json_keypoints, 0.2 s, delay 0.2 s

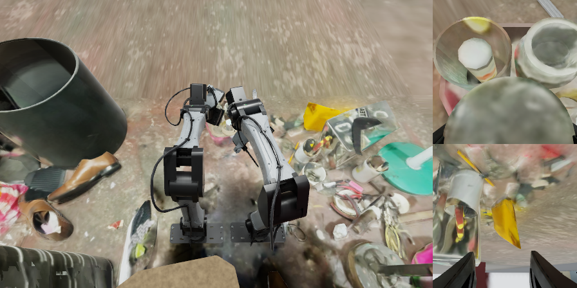R 309 -140 247, 32 -55 -77, 86 51 -1, 43. L 457 42 162, 58 -32 -75, -50 -87 -1, 64. Camera -123 26 923, 49 1 -87, -1 -100 -2
{"right": {"points": [271.2, -73.8, 339.4, 282.3, -156.0, 247.1, 336.6, -123.8, 246.6]}, "left": {"points": [387.1, 81.2, 251.4, 436.0, 6.1, 161.2, 477.8, 78.8, 162.4]}}

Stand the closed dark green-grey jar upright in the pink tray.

{"right": {"points": [271.2, -73.7, 339.4, 282.6, -155.8, 247.1, 336.1, -124.0, 246.5]}, "left": {"points": [389.3, 80.8, 229.4, 438.4, 12.3, 137.4, 472.6, 71.5, 137.0]}}
